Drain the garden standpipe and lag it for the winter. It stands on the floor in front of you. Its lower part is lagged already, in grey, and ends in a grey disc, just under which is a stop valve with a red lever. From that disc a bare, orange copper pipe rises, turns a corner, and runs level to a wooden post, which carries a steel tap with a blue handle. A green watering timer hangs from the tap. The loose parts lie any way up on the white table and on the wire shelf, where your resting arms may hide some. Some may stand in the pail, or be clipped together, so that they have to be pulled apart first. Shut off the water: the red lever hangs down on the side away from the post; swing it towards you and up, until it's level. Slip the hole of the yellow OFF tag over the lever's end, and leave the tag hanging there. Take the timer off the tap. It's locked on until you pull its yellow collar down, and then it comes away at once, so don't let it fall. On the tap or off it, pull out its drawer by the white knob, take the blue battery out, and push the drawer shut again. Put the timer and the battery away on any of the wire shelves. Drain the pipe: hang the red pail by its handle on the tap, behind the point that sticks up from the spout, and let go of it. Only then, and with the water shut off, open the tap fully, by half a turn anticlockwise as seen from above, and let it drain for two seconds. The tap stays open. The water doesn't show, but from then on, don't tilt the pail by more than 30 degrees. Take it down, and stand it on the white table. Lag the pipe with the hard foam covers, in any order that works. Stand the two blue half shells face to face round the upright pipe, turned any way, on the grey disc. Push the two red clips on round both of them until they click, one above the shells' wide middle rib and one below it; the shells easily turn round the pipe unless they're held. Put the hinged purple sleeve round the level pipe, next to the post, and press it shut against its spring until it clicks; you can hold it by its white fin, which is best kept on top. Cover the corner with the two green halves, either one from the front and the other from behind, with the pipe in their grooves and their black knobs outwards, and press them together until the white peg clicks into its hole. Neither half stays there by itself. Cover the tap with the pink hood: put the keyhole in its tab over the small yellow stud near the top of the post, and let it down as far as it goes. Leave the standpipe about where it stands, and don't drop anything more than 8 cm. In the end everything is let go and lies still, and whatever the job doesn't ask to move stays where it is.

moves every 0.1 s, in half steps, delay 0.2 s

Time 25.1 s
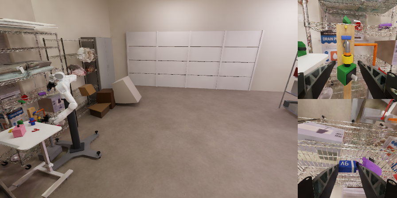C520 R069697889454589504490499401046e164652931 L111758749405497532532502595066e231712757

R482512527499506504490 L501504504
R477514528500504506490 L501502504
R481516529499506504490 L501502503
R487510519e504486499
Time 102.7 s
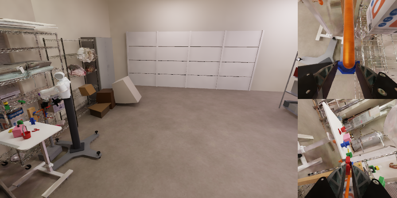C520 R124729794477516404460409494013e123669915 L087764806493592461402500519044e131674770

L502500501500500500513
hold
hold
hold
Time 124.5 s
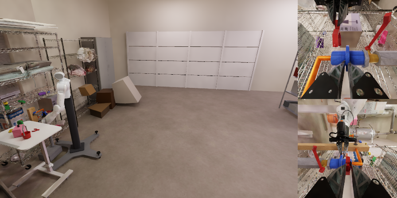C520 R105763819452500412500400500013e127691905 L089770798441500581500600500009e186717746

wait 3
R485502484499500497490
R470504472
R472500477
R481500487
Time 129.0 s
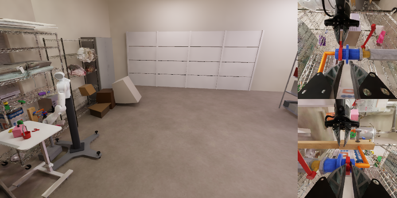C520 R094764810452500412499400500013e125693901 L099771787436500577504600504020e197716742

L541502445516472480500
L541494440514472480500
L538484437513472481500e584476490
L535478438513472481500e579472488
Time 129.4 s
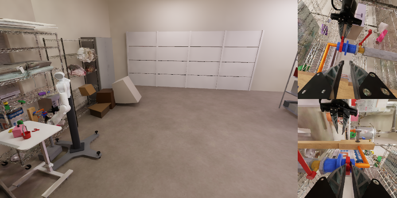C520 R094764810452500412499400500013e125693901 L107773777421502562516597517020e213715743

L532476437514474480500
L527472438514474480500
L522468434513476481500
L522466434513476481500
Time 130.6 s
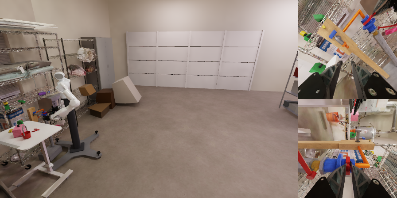C520 R094764810452500412499400500013e125693901 L122758739406529517533571562029e248695741

L524468441514480484500
L525470439514480484500
L525474437514480486500
L527476438514480486500
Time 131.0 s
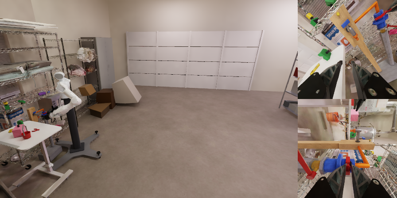C520 R094764810452500412499400500013e125693901 L128752726409540506531559575029e254687740

L530480436514480484500
L529482438514480486500
L530486436514480486500
L532488437516480485500
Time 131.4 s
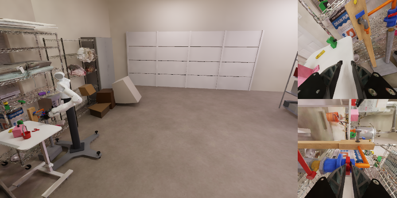C520 R094764810452500412499400500013e125693901 L134749714414550498525546585029e257682740

L533490438516480487500
L533490438513480488500
L538494437514480486500
L539496435516480487500
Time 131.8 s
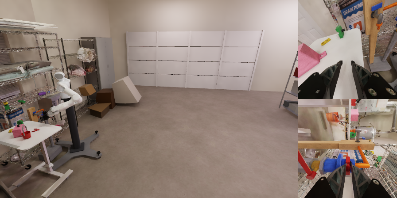C520 R094764810452500412499400500013e125693901 L140748703419559493517534592029e258679740

L539496435516480487500
L538494437516480487500
L538494437515482488500
L540494438513482488500
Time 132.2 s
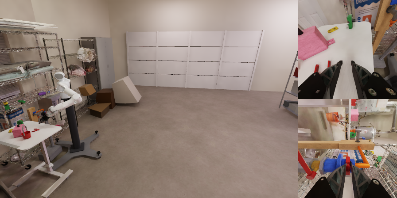C520 R094764810452500412499400500013e125693901 L150748690428569490504519598029e258678738

L523494460507488494500
L517494466506490496500
L523496461509488493500
L522494457507488492500
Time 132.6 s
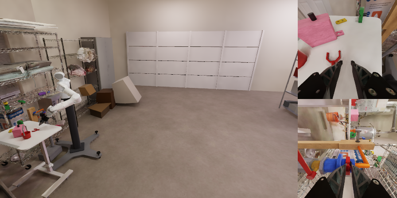C520 R094764810452500412499400500013e125693901 L156748682434574489496510599029e258677736

L511494474503492497500
L509494480503494497500
L512496479506494496500
L511494476503494497500
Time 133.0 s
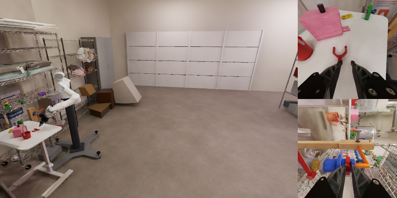C520 R094764810452500412499400500013e125693901 L160747676438578489489506599029e257676734

L508494479503494499500
L506494483503494499500
L506494483503496497500
L506494483503496497500
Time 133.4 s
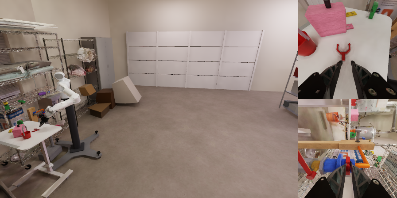C520 R094764810452500412499400500013e125693901 L162747673440579488485503599029e256676733

L506494483
L502496488
L498496493
L498496495
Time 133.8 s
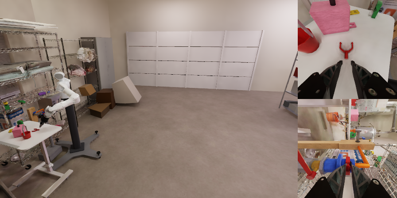C520 R094764810452500412499400500013e125693901 L164747671442581489483502599029e256676732

L497496497
L497496497
L497496497
L497496497
L499496497
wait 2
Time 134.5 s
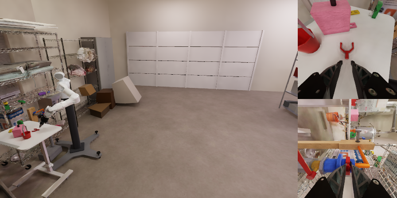C520 R094764810452500412499400500013e125693901 L163747671442580489484502599029e256676732

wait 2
L482520496
L467542490499498502500
L468544495
L476536496
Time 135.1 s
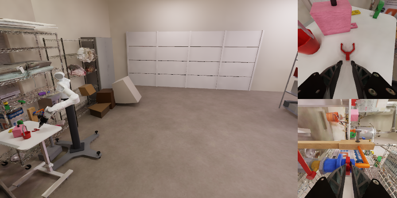C520 R094764810452500412499400500013e125693901 L160750669441580488483503599029e254677730

L481530495
L482528496
L492516499
L498506499
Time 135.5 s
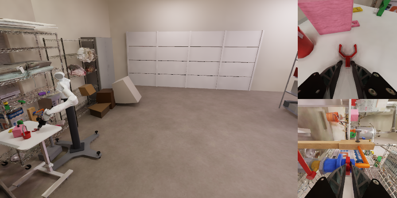C520 R094764810452500412499400500013e125693901 L155756668441580488483502598029e250681727

L501502498498500499471
L500502500500500500472
L501502503500500500485
L501502503500500500489
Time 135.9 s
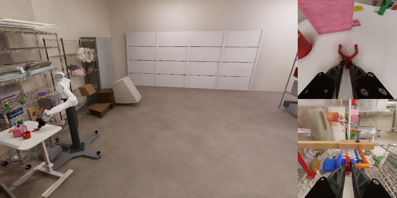C520 R094764810452500412499400500013e125693901 L155757668441580487482503598014e249682727

L501502503500500500489
L501502503500502500489
L499480502
L502456501
L497440497
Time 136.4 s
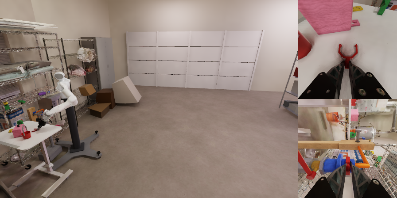C520 R094764810452500412499400500013e125693901 L155756669441580488483502599012e250681727

L496442499
L498466499
L497488501
hold
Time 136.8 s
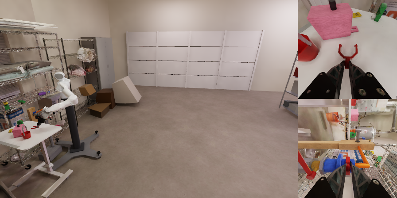C520 R094764810452500412499400500013e125693901 L155746668441580488483503599012e251679727

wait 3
L490498526502506501490
L481500553501512503490
L478502566501514503490
L478502566499514502490
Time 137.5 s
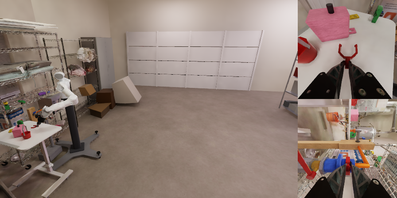C520 R094764810452500412499400500013e125693901 L153746672440579490486502599012e252679728

L477502564499516502490
L476502566501516503490
L479502565501516503490
L479502565499516504490
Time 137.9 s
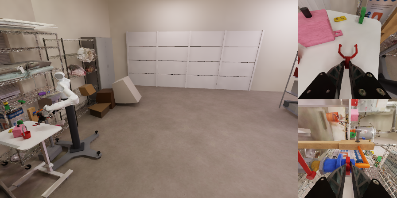C520 R094764810452500412499400500013e125693901 L148746687438578497498501600012e254679730

L479504565499516504490
L480504567501516503490
L480504567501514503490
L478504566501514503490
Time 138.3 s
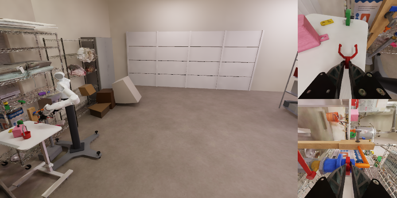C520 R094764810452500412499400500013e125693901 L145747698436577504508502600012e254679732

L478506566501516504490
L477506564499516504490
L479508565499516502490
L479508565499516504490
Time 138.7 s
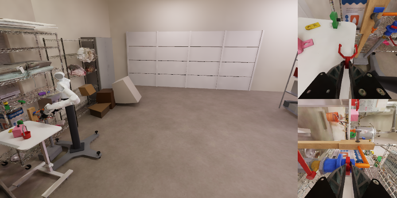C520 R094764810452500412499400500013e125693901 L140748712435576511518501598012e254679732

L479512565501516504490
L480516565501516503490
L480520561499516502490
L482522561499514502490
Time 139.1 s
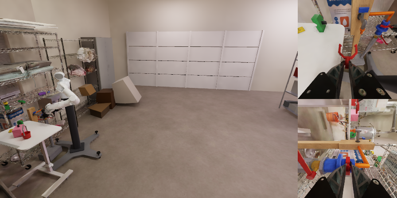C520 R094764810452500412499400500013e125693901 L136751727436574519529502596012e252681730

L482526560499514502490
L482530560502514501490
L484534556500514500490
L485536554500514500490
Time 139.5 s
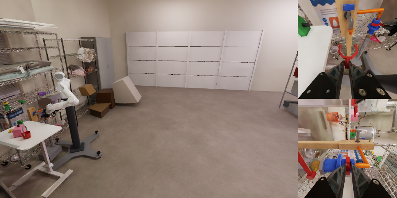C520 R094764810452500412499400500013e125693901 L132757740437574525539501592012e248684728

L485536554500514500490
L483538551500512500490
L483538551500512500490
L481538551500512500490
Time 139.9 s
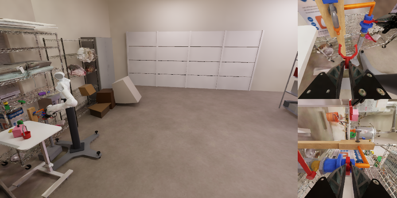C520 R094764810452500412499400500013e125693901 L130763750440574531547502588012e243689727

L479538552499514502490
L479538552499514502490
L479538552498514499490
L474536552499514497490
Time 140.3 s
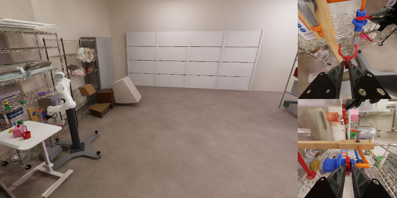C520 R094764810452500412499400500013e125693901 L126771760442573536555502584012e237696727

L471530551499514497490
L467528550498514499490
L459520547498516499490
L456516546497518497490
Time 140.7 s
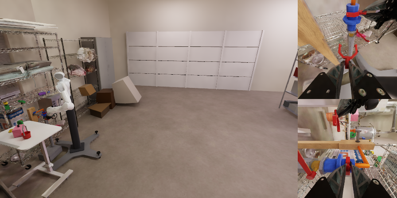C520 R094764810452500412499400500013e125693901 L119778773447574541564503577012e227704729

L470508523496510499490
L472500518496508494490
L469496516493512491490
L460490517491512495490
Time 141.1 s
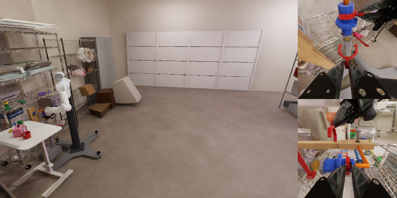C520 R094764810452500412499400500013e125693901 L113780779454577544571502570012e216709730

L480498508495506496490
L485496507496504494490
L483496505493504491490
L479490505493506495490
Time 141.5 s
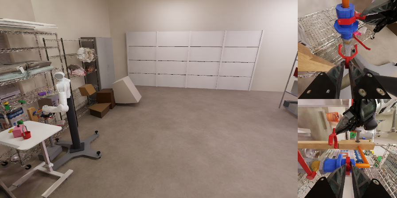C520 R094764810452500412499400500013e125693901 L108778782460581543575501566012e207711730

L484496503493504495490
L487498502494504493490
L488496504496504494490
L487496502495502496490
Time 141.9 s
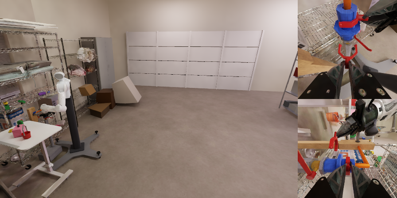C520 R094764810452500412499400500013e125693901 L104776783465584541577501563012e200711730

L489496502495502496490
L493498502
hold
L501504498
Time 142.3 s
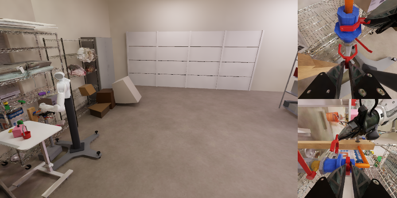C520 R094764810452500412499400500013e125693901 L102775784468586539578500563012e196711730

hold
hold
hold
hold
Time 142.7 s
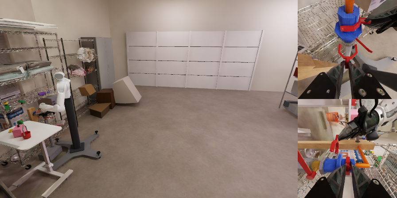C520 R094764810452500412499400500013e125693901 L102776784468586539578500563012e196711730

L485506518512504509490
L472512537520506516490
L484514522514500507490
L488508515506498502490
L484502515
L484500522
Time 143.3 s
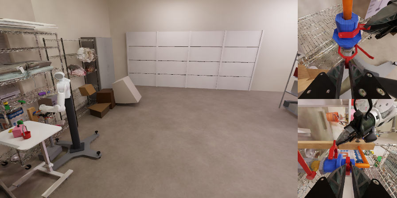C520 R094764810452500412499400500013e125693901 L098778789463580548579500561012e195713733

L485500518
L486498520
L488498515
L489500513
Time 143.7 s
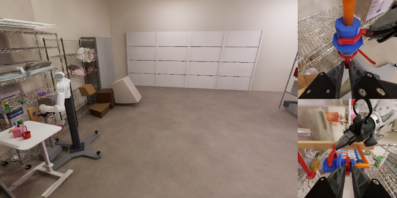C520 R094764810452500412499400500013e125693901 L095778792463580548579500561012e193714735

L490500511
L491500512
L491500512
L493500506
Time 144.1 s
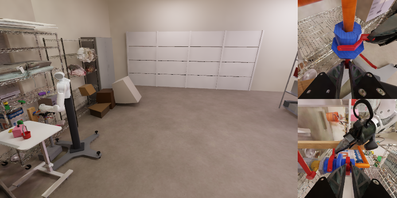C520 R094764810452500412499400500013e125693901 L093777796463579548579500561012e191714737

L497500503
L497498503
L497498503
L497498503
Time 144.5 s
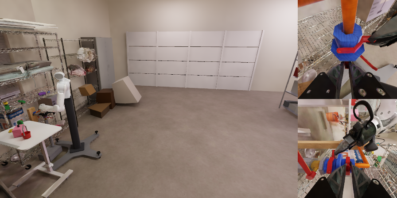C520 R094764810452500412499400500013e125693901 L093778796463580548579500561012e190715738

L497498503
L497498503
L497498503
L497498503
L497498503
L497498503
L497498503
L497498503
L497498503
L497498503
L497498503
R500500500500500500514 L497498503502502501516
R500500500500500500512 L497498503502502501516
R499500502501500498509 L497498501502500501512
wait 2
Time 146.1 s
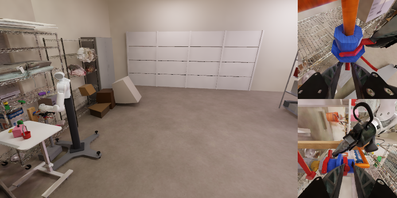C520 R094764810452500412499400500023e125693901 L092777796463579549580500560027e189715738

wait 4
R504500506 L507490494
R508500514 L511480487
R514500526 L516458478
R521500535 L521442471501500503500
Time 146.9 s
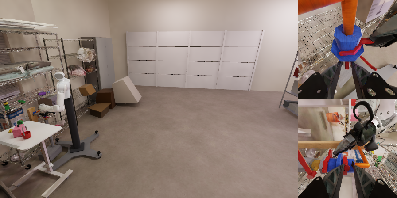C520 R094764811452501412499400500023e125692902 L093776795463579549580500560027e191714736

R518500528 L514454480
R515500523 L511452498504496508500
R516500525 L513436511508494514500
R521502531 L514428514509496516500
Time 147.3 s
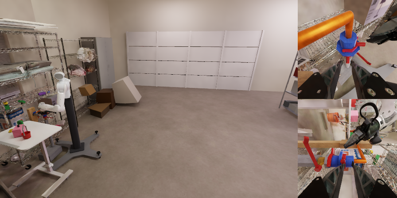C520 R097764816452501412499400500023e126691904 L096767791462578549579500561027e195712732

R512502519 L511426510512494515500
R504500506 L508426507514494514500
L507426505514494514500
Re511504506 L503454503507496509500
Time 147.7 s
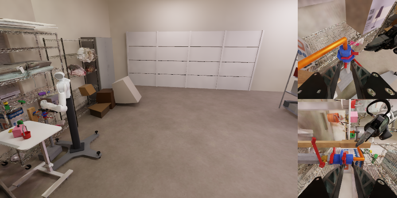C520 R100764821452501412498400500023e128690906 L099751794451568554576503565027e204712733

Re511504506 L501454498512494509500
L500436489518492509500
L500430487519492511500
L495432483522490510520
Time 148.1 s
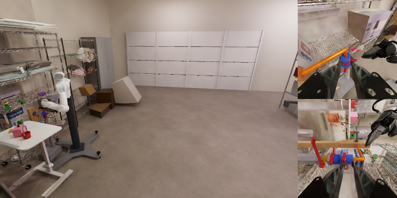C520 R100764821452501412498400500023e128690907 L099742794445561558573502568027e210712734

L493432478524488509520
L492444480519490507511
L489448479519488505505
L482440472524486504500
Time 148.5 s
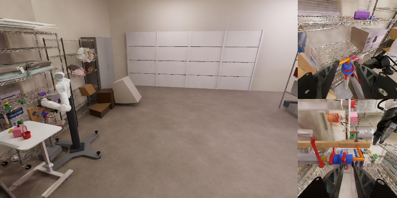C520 R100763821452501412499400500023e128690907 L098728790437547562568495573046e215712737

L485452477520490503500
L477456475520488503500
L469452469525484501500
L475468476517488500500
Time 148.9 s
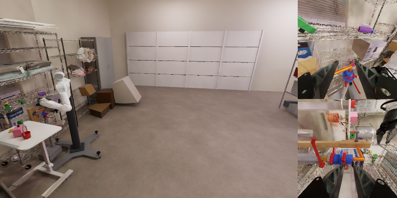C520 R100763821452501412499400500023e129690907 L095716785430534563562484577050e216714742

L470474476520488499500
L460470470527482495500
L449470464529478491500
L448474468529480491500
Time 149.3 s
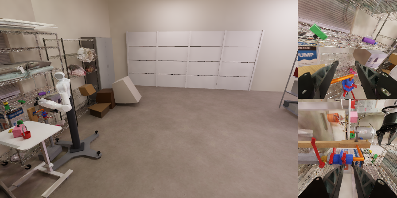C520 R100763821452501412499400500023e129690907 L088710779424525560552469579050e211717748

Re509504505 L448476468529480491500e454512532
Re511504506 L447480470528480489500e450508533
L446480472526480486500
L446478474524478486500
